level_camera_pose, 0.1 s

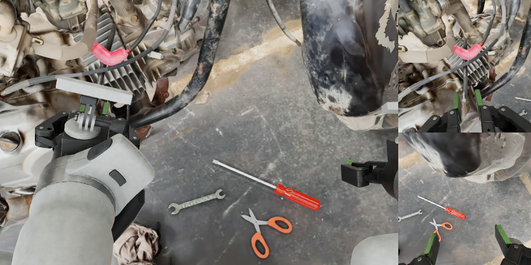R 308 788 250, -4 88 47, 99 -1 10, 88. L -151 622 275, -8 59 80, 98 20 -5, 26. Camera 1183, 0 93 36, 100 0 0
R577697312496588547599499510088 L462656319492559580598520495026

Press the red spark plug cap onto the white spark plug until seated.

L463653321494565575588539473026
